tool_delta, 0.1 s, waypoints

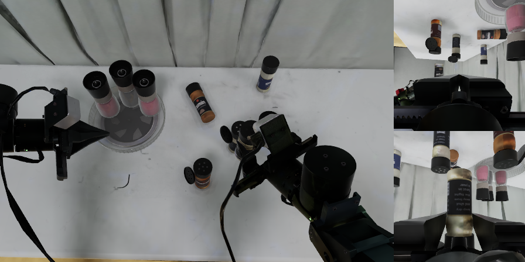R 94 514 228, -47 43 77, -85 0 -52, 37. L -184 523 247, 87 43 22, -25 2 97, 0. Camera 719, -1 90 44, 100 1 0

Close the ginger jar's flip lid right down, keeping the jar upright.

R486506498492499496481 L500500517508499503500
